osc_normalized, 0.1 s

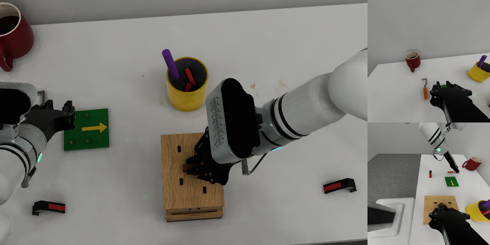R 316 -2 107, 2 55 -83, 100 -3 0, 10. L 448 220 90, 70 -13 -70, -16 -99 3, 27. Camera 101 35 795, 39 -4 -92, -9 -100 0

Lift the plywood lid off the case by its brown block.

[-0.012, -0.075, 0.027, 0.008, -0.005, 0.006, 1.00, -0.027, 0.103, -0.067, 0.026, -0.023, 0.050, 0.09]
